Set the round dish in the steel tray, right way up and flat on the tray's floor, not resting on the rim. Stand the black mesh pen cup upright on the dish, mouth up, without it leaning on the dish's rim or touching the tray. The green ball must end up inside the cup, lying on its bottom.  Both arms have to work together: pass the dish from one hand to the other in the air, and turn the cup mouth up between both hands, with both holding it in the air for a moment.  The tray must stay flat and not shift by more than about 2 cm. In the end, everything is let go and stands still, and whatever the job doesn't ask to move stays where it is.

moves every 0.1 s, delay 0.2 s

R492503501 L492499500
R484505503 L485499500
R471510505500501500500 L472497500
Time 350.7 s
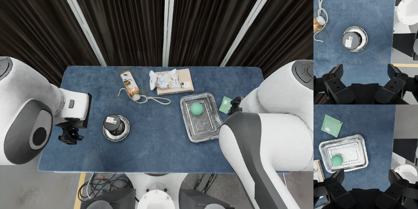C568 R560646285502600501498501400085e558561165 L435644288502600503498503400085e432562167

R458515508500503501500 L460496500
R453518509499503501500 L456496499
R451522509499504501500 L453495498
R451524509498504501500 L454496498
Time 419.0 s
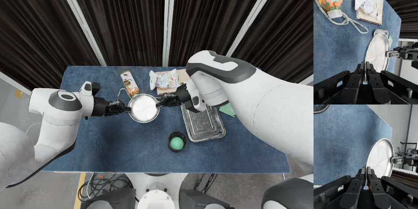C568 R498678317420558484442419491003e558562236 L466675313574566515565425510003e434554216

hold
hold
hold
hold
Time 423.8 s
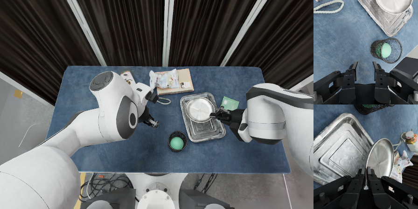C568 R561694311442574534439433543003e565557223 L493677297532594493575470441028e442554205

R512536493501504497497 L525510499505512510500
R508536494500502497497 L528510499505513510500
R508533497500501497497 L526510499505513509500
R508527500501501497497 L524510500504512509500
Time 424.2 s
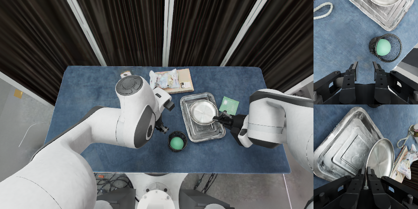C568 R566702309445575538441434546003e567559227 L500678294519598495568483429028e444554206

R508523501502501496497 L525509500504511508500
R507519500502501496497 L523509501503509506500
R507516500501501496497 L521508501503508505500
R506513499501501497497 L519508502502506504500
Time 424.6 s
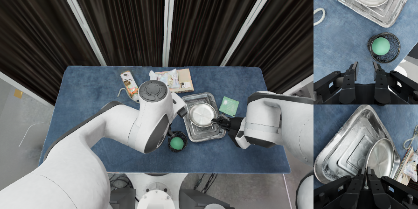C568 R566708308445575537441434547003e569561233 L505679292509600497560492420028e445554208

R506512499501501497497 L517508502502506504500
R506510499501502497497 L514507503501504503500
R506510498501502497497 L514506502501504502500
R506510498501501497497 L514506502501504502500
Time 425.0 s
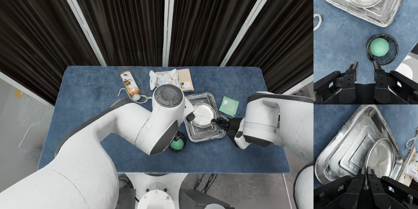C568 R566710309445575537441434547003e570562235 L509680291503600500554498416028e446555211

R506510498501501496497 L514506501501504503500
R506509498501501496497 L512505501501502502500
R506508498501501496497 L510505501
R506507498501501497497 L508504502
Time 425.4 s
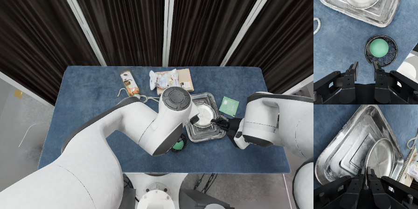C568 R566711309445575538441434547003e570563236 L511681291501600501550501413028e447555212

R506506498501501497497 L506504503
R504505498 L506504503
R504505497 L506504503
R502504497 L506504503
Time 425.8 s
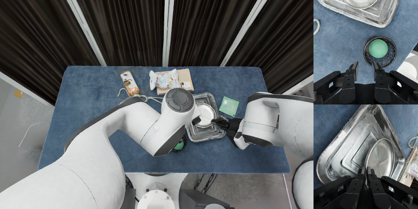C568 R567712309447575539441434546003e570563237 L512681290500600502550501413028e447555213

R502504497 L505503502
R501503497 L503502501
R501503497
R501503497
